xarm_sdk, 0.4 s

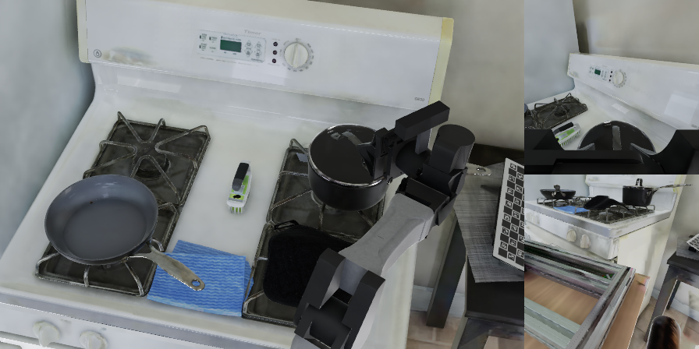R 631 -102 202, 70 71 -7, 71 -70 -1, 51. Camera -349 -123 1141, 67 15 -73, 22 -98 0
arm.set_servo_cartesian([631.0, -101.6, 202.2, -168.0, -86.0, 33.4])
arm.set_gripper_position(580)

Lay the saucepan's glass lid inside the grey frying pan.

arm.set_servo_cartesian([630.7, -107.8, 188.7, -164.4, -86.1, 31.2])
arm.set_gripper_position(578)
